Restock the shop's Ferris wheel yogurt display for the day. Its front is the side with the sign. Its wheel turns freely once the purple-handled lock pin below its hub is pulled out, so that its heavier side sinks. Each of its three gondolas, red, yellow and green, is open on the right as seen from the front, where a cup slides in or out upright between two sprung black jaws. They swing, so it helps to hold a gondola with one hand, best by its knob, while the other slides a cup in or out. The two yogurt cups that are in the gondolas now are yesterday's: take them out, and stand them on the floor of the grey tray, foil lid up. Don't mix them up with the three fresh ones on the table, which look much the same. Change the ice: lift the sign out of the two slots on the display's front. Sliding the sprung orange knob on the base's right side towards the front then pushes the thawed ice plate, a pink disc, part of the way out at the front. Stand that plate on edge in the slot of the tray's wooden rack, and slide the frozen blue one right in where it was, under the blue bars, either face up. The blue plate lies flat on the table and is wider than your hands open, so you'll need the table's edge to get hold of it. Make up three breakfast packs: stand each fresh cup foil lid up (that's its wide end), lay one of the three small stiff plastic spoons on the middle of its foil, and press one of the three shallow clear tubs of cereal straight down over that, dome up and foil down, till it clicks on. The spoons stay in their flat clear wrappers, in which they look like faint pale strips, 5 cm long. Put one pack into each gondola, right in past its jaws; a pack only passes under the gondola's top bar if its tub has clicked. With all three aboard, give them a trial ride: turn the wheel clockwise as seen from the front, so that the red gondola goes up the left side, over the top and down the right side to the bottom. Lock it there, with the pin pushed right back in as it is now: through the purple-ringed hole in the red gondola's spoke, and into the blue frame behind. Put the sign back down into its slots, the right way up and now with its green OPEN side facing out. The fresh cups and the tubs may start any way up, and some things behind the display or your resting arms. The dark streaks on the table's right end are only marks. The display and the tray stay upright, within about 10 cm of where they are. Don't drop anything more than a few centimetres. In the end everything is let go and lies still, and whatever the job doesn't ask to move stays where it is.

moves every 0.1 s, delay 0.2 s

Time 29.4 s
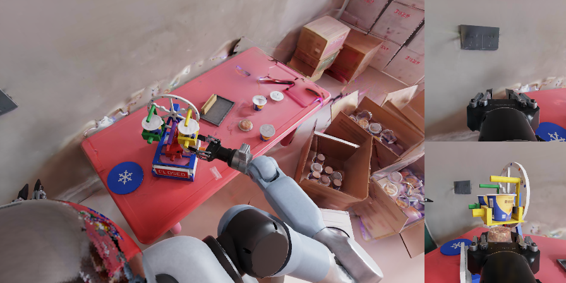C556 R475683370411508546546501589054e588668258 L360668319459529586589493545033e383677171

L586539551499519476500e495514541
L603537552498521474500e493513549
L615532547497523474500e492509554
L619527538496524477500e492505556
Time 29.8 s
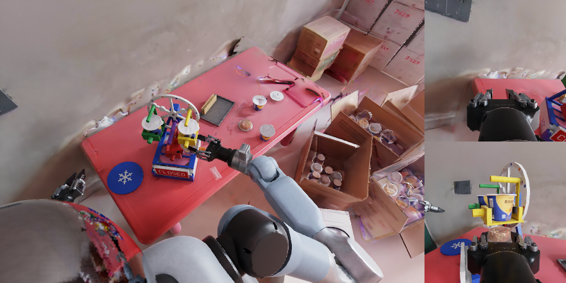C556 R475683370411508546546501589054e588668258 L389682337490538592591465524033e381682183

L614522527494523480500e492500556
L602520516493520483500e492496553
L583516509493516488500e494494545
L561515503494513492500e496493535
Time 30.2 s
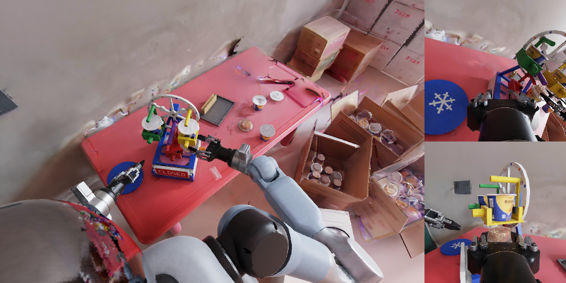C556 R475683370411508546546501589054e588668258 L436691350533540586578437499033e378684204

L535508501497508496500e497495521
L511505501e498497508
L502501501
hold
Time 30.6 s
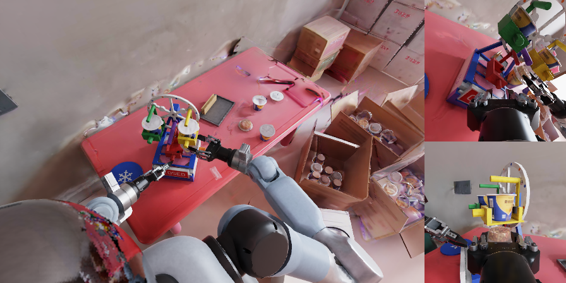C556 R475683370411508546546501589054e588668258 L457696352550541576570429492033e377682217

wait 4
L502502506
L503503510
L503503510
L502503508e496494510
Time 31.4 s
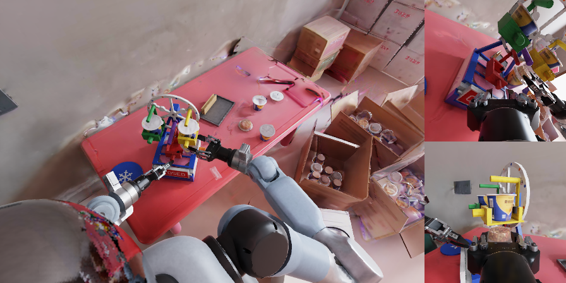C556 R475683370411508546546501589054e588668258 L458696353550541576570429492033e377681218

L502502507e495493510
L502503507
L502503507
L502502506
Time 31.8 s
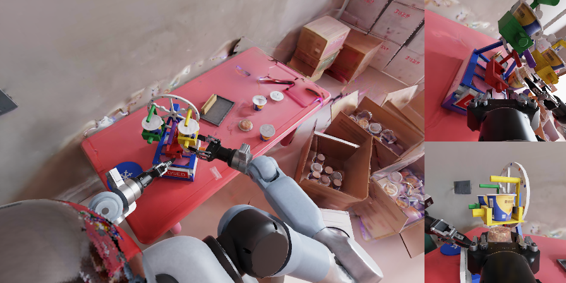C556 R475683370411508546546501589054e588668258 L459697356550541576570429492033e377680222

L500501504500499500468
L500500501500500500468e497496503
L500501500500500500478e496496502
L500501500500500501485
